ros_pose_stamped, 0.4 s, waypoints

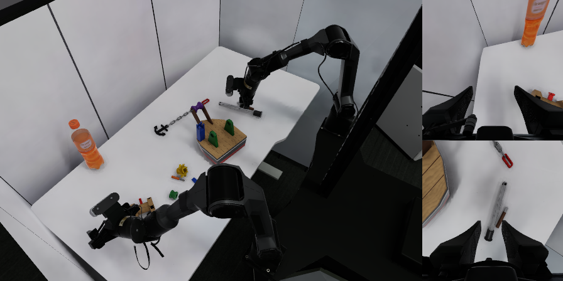R 355 -174 101, 27 -16 -95, 46 -85 27, 40. L 419 519 117, 78 14 -61, -1 -97 -23, 86. Camera -38 620 937, 36 -51 -78, -82 -57 0
right_pose: {position: {x: 0.3545, y: -0.1744, z: 0.1014}, orientation: {x: 0.954, y: 0.254, z: 0.113, w: 0.112}}
right_gripper: {position: 0.0397}
left_pose: {position: {x: 0.4193, y: 0.5189, z: 0.1174}, orientation: {x: -0.894, y: 0.053, z: -0.432, w: 0.103}}
left_gripper: {position: 0.0863}

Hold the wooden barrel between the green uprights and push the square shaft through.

right_pose: {position: {x: 0.2964, y: -0.2152, z: 0.0629}, orientation: {x: 0.991, y: 0.098, z: 0.046, w: 0.081}}
right_gripper: {position: 0.0398}
left_pose: {position: {x: 0.4323, y: 0.4815, z: 0.1476}, orientation: {x: -0.885, y: -0.281, z: -0.355, w: 0.106}}
left_gripper: {position: 0.0876}
